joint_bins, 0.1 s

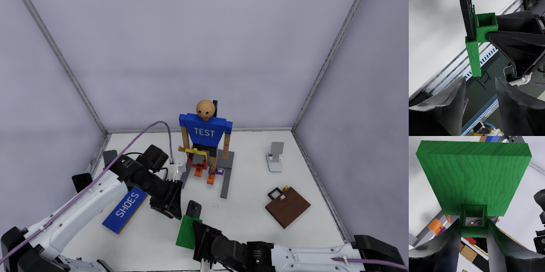R joints 79 65 28 5 18 -99, 149 3 146, 47 73 -50, -3 58 82, 30. L joints -34 84 79 -69 32 -15, 170 75 212, -9 -57 -82, -38 -74 56, 35. Camera -79 -18 836, 69 -1 -72, -2 -100 0

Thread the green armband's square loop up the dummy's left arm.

128 128 128 128 128 128 0 128 128 128 128 129 129 97
